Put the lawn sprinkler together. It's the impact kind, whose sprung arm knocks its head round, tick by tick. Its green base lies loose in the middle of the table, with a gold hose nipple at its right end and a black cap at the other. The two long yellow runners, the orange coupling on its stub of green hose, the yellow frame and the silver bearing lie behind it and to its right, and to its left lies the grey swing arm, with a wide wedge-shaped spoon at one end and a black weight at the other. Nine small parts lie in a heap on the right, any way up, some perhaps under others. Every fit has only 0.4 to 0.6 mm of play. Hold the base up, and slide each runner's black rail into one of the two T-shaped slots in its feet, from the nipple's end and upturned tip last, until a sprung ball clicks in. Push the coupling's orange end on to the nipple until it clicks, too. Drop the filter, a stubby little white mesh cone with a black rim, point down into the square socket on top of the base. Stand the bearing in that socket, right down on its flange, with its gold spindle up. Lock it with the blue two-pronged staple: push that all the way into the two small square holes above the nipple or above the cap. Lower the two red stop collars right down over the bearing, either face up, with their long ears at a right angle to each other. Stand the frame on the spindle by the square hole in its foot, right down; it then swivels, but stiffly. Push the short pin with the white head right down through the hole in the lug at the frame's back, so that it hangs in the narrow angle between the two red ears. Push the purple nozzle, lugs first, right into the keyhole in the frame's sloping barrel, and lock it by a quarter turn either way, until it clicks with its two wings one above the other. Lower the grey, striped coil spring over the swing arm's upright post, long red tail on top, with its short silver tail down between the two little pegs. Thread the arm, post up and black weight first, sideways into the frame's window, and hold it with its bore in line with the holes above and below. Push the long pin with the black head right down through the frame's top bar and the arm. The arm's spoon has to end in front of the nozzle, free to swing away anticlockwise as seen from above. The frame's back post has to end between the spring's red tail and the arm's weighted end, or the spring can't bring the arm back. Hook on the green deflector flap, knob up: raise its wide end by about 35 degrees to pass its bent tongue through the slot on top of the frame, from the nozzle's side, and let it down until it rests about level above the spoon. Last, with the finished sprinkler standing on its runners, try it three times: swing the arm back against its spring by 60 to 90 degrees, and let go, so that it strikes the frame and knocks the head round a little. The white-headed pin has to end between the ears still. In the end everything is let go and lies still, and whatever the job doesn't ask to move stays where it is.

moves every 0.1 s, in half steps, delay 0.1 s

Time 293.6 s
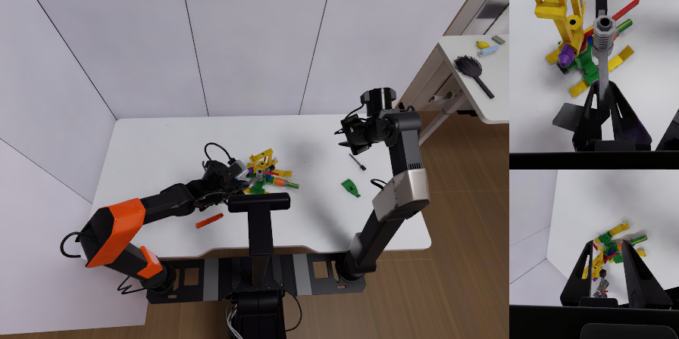C561 R572668372473584547535554424030 L501692345560564548562501421010

R570538509476554519500
R568536506479552520500
R569536503479552520500
R569534498479554520500
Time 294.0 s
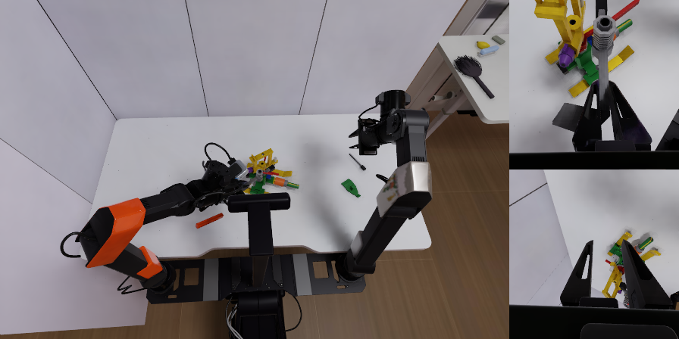C561 R584675373478588542497543410030 L501692345560564548562501421010

R568534497479554520500
R566532493480554522500
R565532491480554522500
R564540494481552521500
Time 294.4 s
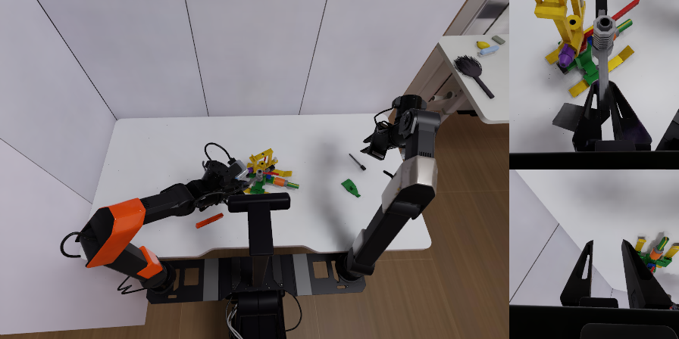C561 R596681372480590538458527413030 L501692345560564548562501421010

R563548499483550520500
R559576510486544516500
R557596520488538515500
R549614513486536516500
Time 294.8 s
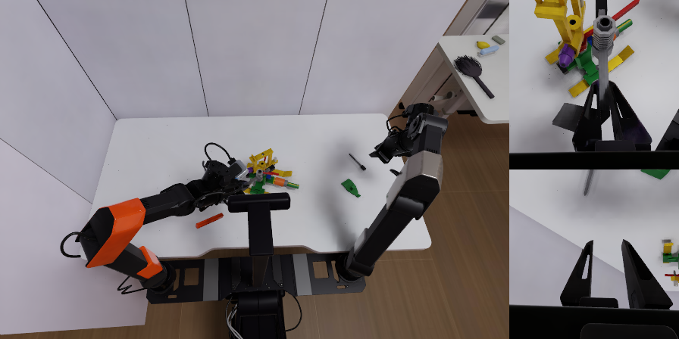C561 R608691374482592536430513430030 L501692345560564548562501421010

R546618506486536516500
R533602494488530515500
R526584489488524513500
R514546493493512508500
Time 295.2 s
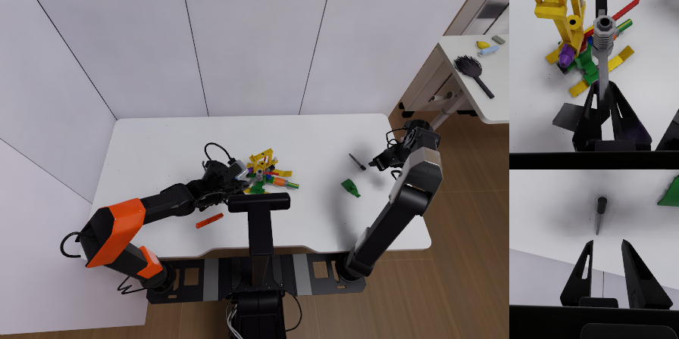C561 R615711375481592533415502447030 L501692345560564548562501421010

R505518497497504504500
hold
hold
hold
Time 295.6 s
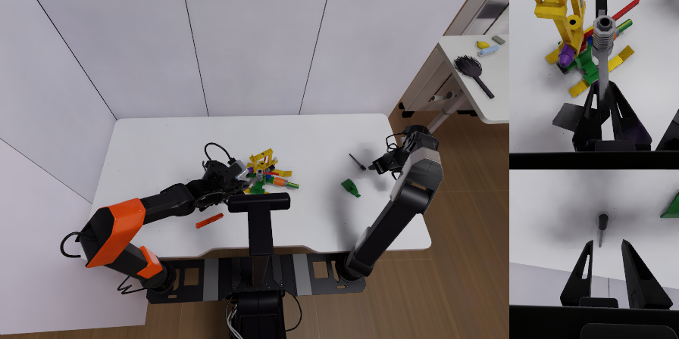C561 R617715374480593532414499450030 L501692345560564548562501421010

hold
R497512504
R494526510499500498500
R489546514
R486558521495500498500
